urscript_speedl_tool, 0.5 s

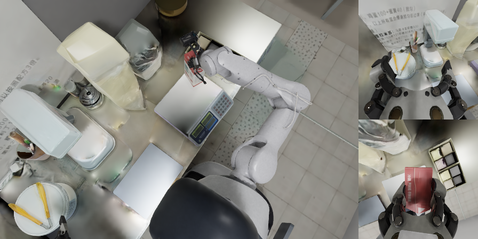R 66 899 482, -29 83 47, 85 0 52, 60. L -456 783 -202, -61 26 75, 77 0 63, 121. Camera 1214, 0 98 22, 100 0 0

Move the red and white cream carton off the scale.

speedl(in_tool([0.005, 0.000, -0.006, 0.00, 0.00, 0.00]), a=5) # right
rq_move(158) # right
speedl(in_tool([0.000, 0.000, 0.000, 0.00, 0.00, 0.00]), a=5) # left
rq_move(0) # left
